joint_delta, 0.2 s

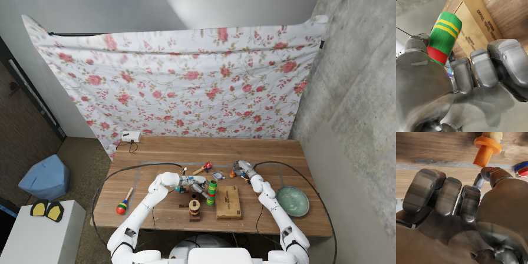R joints -32 -39 -35 -77 -17 -4 6, 685 -187 61, 21 48 -85, -94 35 -4, 0, tips -47 -160 226, -48 -163 228, -29 -144 135, -8 -146 131, 11 -151 124. L joints 34 42 29 -113 -7 22 -56, 416 -12 212, -66 -51 -56, 75 -37 -55, 34, tips -68 146 223, -72 195 225, -32 151 125, -12 153 123, 9 160 116. Camera -103 62 1332, 67 0 -75, 0 -100 0

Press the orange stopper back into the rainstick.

R485496502479498489495500 L500500500500500500500466t500499500i500500500
